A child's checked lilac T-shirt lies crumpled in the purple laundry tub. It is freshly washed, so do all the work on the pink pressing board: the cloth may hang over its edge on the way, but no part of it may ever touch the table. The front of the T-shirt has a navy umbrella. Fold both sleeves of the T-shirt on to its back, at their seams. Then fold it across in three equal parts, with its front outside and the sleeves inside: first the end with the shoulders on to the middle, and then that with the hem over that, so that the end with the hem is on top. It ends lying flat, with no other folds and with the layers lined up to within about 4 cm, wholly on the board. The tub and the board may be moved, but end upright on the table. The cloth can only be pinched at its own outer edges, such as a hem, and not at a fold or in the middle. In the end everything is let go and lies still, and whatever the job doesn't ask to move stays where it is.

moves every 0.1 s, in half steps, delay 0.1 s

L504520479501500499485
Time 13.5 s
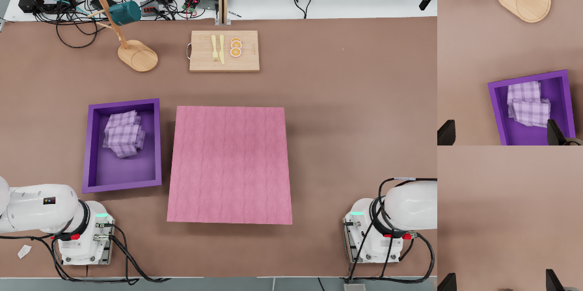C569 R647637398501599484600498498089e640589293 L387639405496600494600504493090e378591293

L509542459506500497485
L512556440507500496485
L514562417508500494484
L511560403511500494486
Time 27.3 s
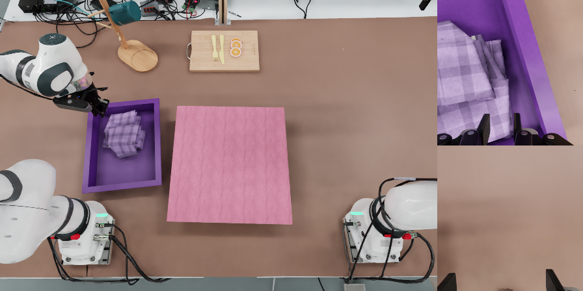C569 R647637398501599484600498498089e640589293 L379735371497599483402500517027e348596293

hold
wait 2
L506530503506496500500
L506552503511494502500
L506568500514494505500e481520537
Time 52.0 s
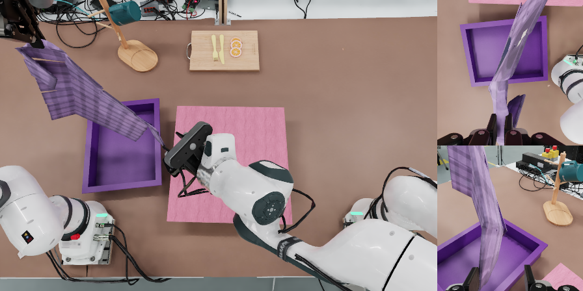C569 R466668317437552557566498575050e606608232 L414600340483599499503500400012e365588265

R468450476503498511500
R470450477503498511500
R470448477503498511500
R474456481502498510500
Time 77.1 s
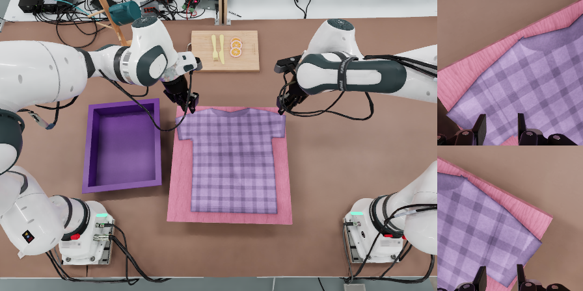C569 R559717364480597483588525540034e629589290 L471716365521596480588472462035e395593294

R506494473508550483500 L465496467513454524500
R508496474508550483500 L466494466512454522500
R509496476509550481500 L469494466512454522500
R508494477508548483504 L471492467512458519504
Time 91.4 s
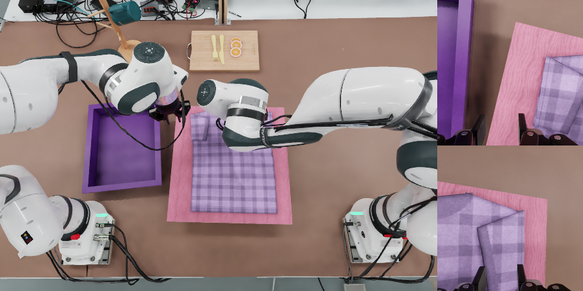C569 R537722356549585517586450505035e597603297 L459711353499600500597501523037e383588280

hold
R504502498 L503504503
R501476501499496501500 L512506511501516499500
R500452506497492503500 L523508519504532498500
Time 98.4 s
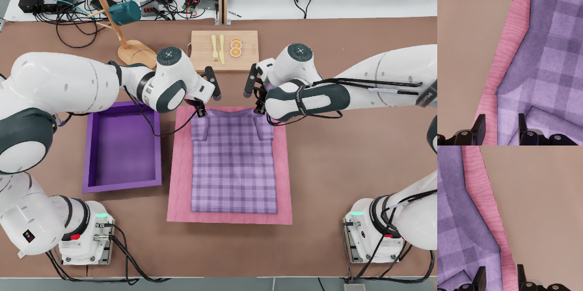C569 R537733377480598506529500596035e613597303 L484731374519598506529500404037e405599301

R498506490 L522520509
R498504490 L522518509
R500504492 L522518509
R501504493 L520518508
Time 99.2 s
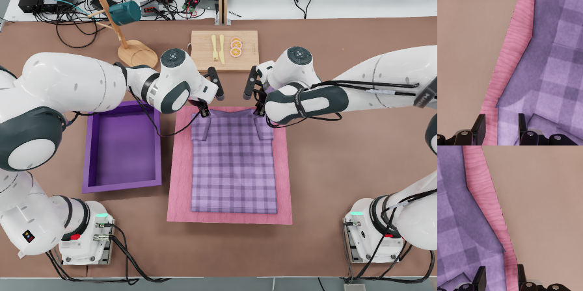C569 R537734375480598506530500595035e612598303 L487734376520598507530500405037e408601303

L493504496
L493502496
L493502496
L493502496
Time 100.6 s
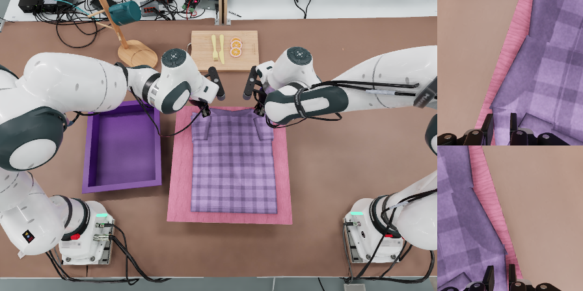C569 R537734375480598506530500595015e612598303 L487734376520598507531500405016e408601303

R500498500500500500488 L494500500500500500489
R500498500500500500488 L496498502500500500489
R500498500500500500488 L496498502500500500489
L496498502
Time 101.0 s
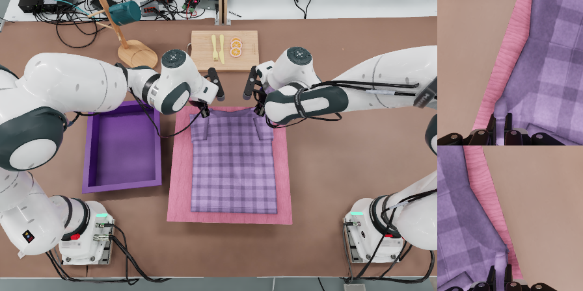C569 R537734375480598506530500595012e612598303 L487734375520598507531500405012e408601303

L496498502
L496498502
L496498502
L496498502
L496498502
L497498500
L497498500
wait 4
R500460492513500504490 L500456492513502495490
R499418483526500511490 L499416483525504491490
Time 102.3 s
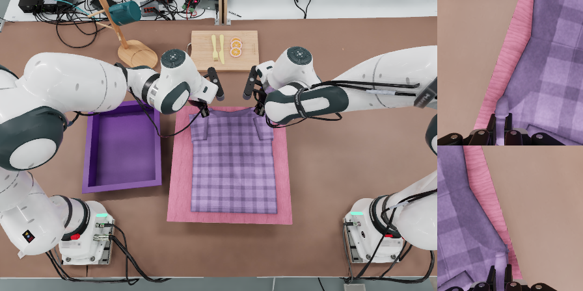C569 R536734376479598506530500595012e613597302 L487734376520598507531500405012e407600302

R502386463536496514490 L502380463538506486490
R509370440541492514490 L502352442542508485490
R518374413541490514490 L503348415543510483490
R521386399541488514490 L501354397543512483490
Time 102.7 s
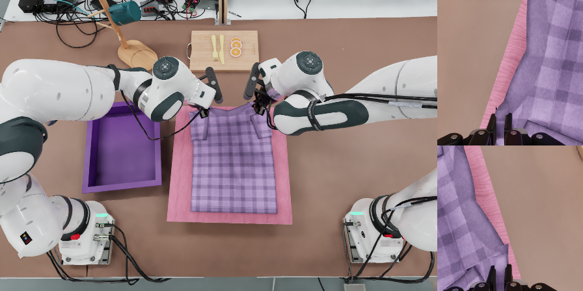C569 R533719373473594522530486595012e620592293 L488723373525594522529514405012e402596295

R524412393539486512490 L499380392539512485490
R521434393536486509490 L498404394535512486490
R520452409533486506490 L500422404531512488490
R520466414531486505490 L503438407529512489490
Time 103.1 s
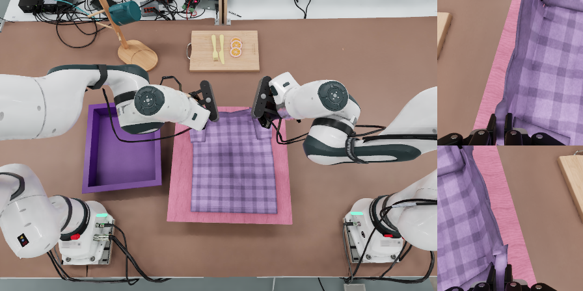C569 R533705358465586537526471592012e633588277 L488709359531587538525531408012e388589283

R519474416531486502490 L504446411531514491490
R516480419531488502490 L504452416531512493490
R517490417534488499490 L506462415532512495490
R519498416538486497490 L503470415534512496490
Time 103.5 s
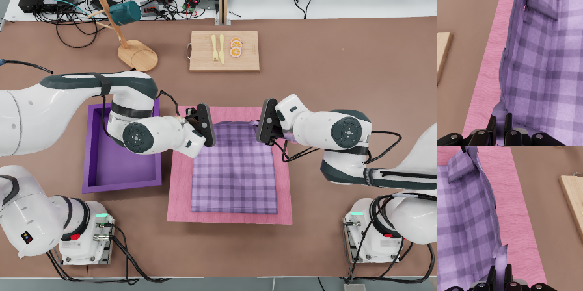C569 R533702344460580545521461589012e636588262 L488705344536581546520541411012e382588275

R522504421538488497490 L502474422535512497490
R523516426541488494490 L502486425538512497490
R523526431542488493490 L503496426540512499490
R520518458535490495490 L506490450531510496490
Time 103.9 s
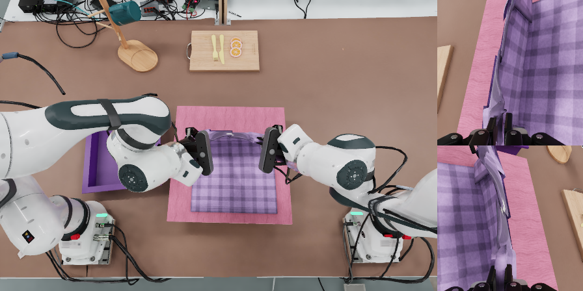C569 R533704329457573552515449585012e633594242 L488707331538574555514554417012e380588269

R518506487525496496490 L509486467518506495490
R512492508516498501490 L507480487511504494490
R502490510509498503490 L506476503508502494490
R496494504 L509472505508502494490
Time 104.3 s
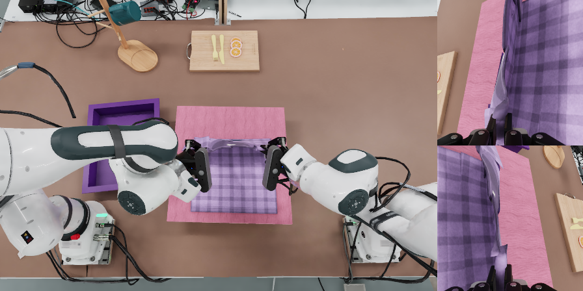C569 R536706325457568560512439578012e632602227 L488709325539570559511560421012e380588267

R494498503 L511470505507502493490
R496498502 L511470505507502493490
R497496503 L511474502505502494490
R499496501 L509480503
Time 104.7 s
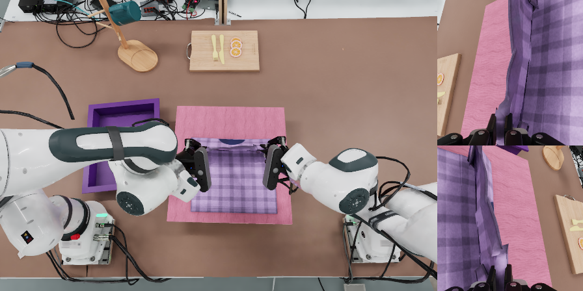C569 R536706326456568559512439578012e631603227 L488708326540568561512562422012e380588266

R499494499 L507490498
L506498497
L503504497
L503506497
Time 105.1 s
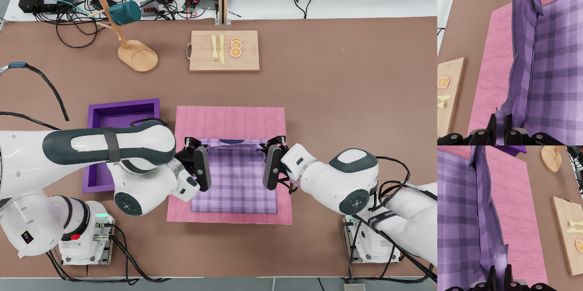C569 R535706326456566560512437577012e630604225 L489705327542567562513563423012e378588265

R500502497 L501506499
R500502497 L501506499
R500502497 L501506499
R500502497 L501506499
R500502497 L501506499
R500502497 L500506500
R500502497 L500506500
R500502497 L500506500
L500506500
L500506500
L500506500
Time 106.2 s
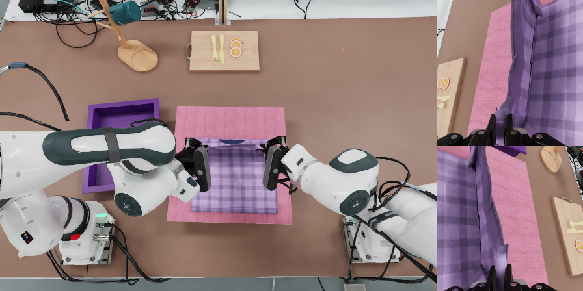C569 R535706326456566560512438577012e630604225 L489705326542567562513563423012e378588265

L500504500
hold
hold
hold
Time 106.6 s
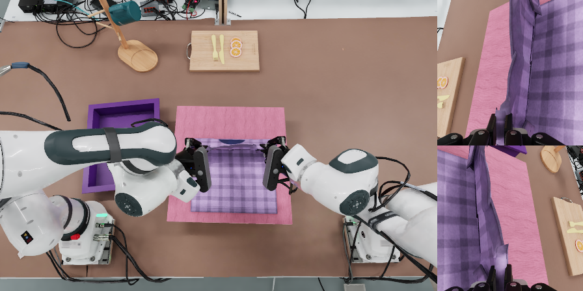C569 R535706326456566560512438577012e630604225 L489706326542567561512563423012e379588265

hold
R502514483503512497528 L504510484504490504529
R503528467507522493528 L503520467510478507529
R498550452518518492528 L506546450517482508529
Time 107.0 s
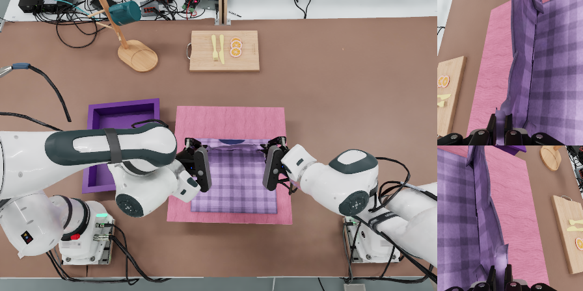C569 R536707325458567561513438577016e631605224 L488706326539566563514564424017e380588265

R490560444528508493518 L508566436524492509519
R490546464531502496506 L505568447519498506506
R496534493534500496500 L505568466516502507500
R495526511534500496500 L505562483514502508500
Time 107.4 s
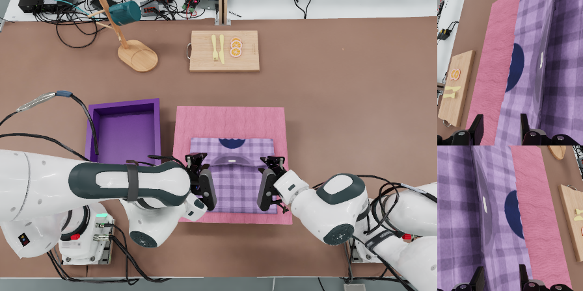C569 R536718315463565567514432572039e632612216 L489713318534559573516573434041e386588267

R491530513531498496500 L505558494514502508500
R486538509530498498500 L505560494517502508500
R483524509523498499492 L505546494511502505492
R480510509516498501492 L504532493506502505492
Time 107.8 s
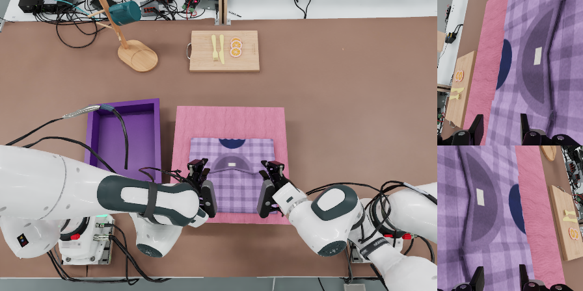C569 R538724314465557574511424564039e630624207 L489720316534553578513579440040e396590272

R480498509510498501493 L503516497502502504492
R480496506
R483500503 L499496504
R484500502 L496496504
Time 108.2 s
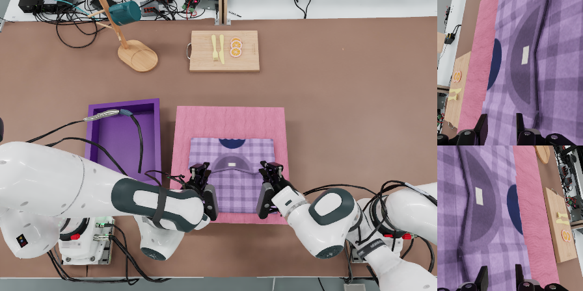C569 R537724315464553577511421560031e630629203 L490724315533553578512580441032e401591275

R486502503 L496498504
R489500503 L496498504
R493500502 L494498503
R496498502 L494500503
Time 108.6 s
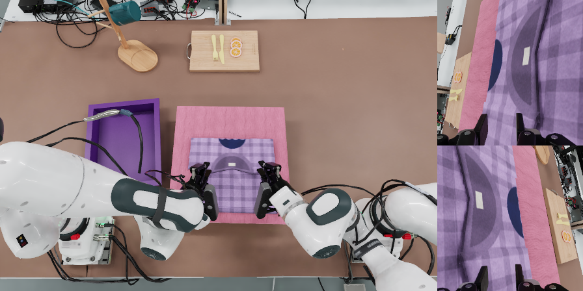C569 R536725316465553577512421560031e629630203 L490724315534553578512580441032e401591275

R501474473 L494476478
R503452445 L494452451
R508450430489500495500 L492448435487498505500
R517462420473502488500e593340615 L491446428476498508500
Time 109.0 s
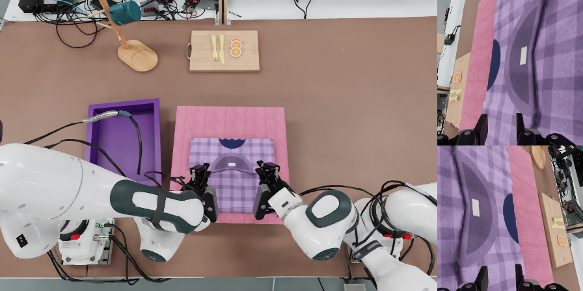C569 R533720314463550578512419557031e632628204 L490723313532554578510580441032e399591274

R531496420454506479500e566308661 L489452432464498510500
R544528426440508471500 L487462441459496511500
R550552432432508464500 L483470445455496513500
R547562432432506461500 L481480447455496513500
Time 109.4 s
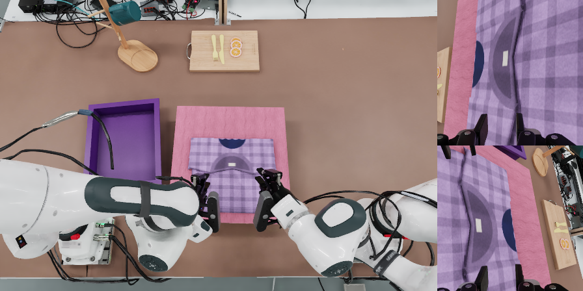C569 R532709304463558572512426566031e646613215 L490719302527568568505569428032e390589268

R547564429434506460500 L481486444452496513500
R544562426438506461500 L484486441452496513500
R543558425441504461505 L485486437454496511505
R543556425442504462505 L488484437454496511505
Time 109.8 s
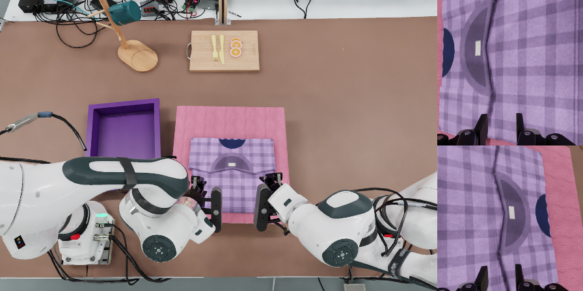C569 R534710296471580553507446584032e650597238 L487718295517585550500551414032e384588265

R543552428444502461506 L489484435454496511506
R543552431445502462500 L491484437452496510500
R541552451459500467500 L497482456468498505500
R541554453462500467500 L499482460470496505500
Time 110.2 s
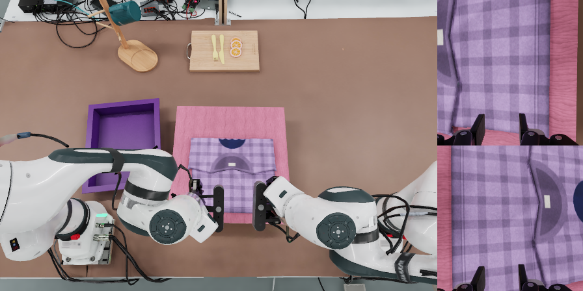C569 R536710286479592532504468595038e653592250 L485719286510595529498529404038e381588266

R542554455464500466500 L497482459472496507500
R542554455464500466500 L497482456471496508500
R539552465471500470500 L500482467478496506500
R537552469475500471500 L503482470479496505500
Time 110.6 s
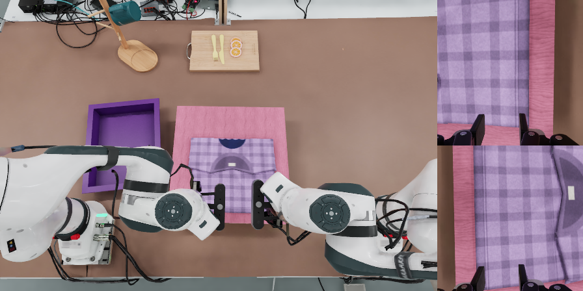C569 R537710281484597519503481598038e652590255 L484718282505598517498517401038e381588267

R539552470475498471500 L503484470480496503500
R539552468475498471500 L505486469479498505500
R539550468475498471500 L503488467479498505500
R539550468474498470500 L505488469476496505500
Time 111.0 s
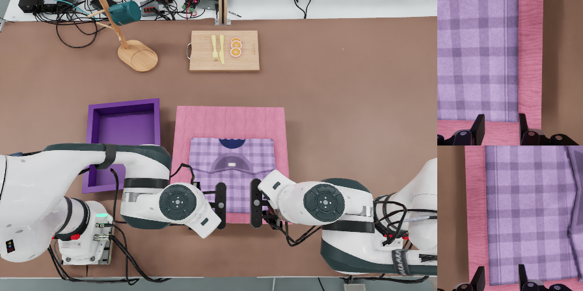C569 R537710278487599511503489599038e651589258 L483718279502600510498510400038e381588267

R539550470476498472500 L506490470480496503500
R537550478481498474500 L509490476484496502500
R536550482485498475500 L511492480489498500500
R536550485489498476500 L512494481490498499500
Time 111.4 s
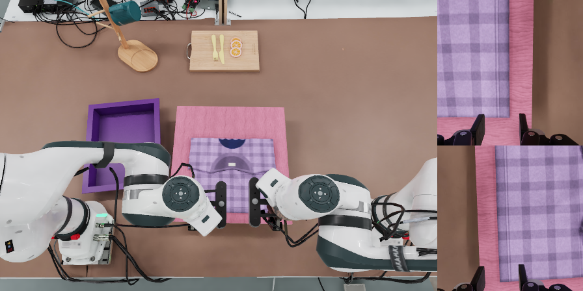C569 R538710276490599505503496600038e650589260 L482717277500600504499504400038e381588268

R536550485489496476500 L512494484492498500500
R538548486489496476500 L511494486492498500500
R538548486489498476500 L511494486492498500500
R529544489491498480500 L511496488493498499500
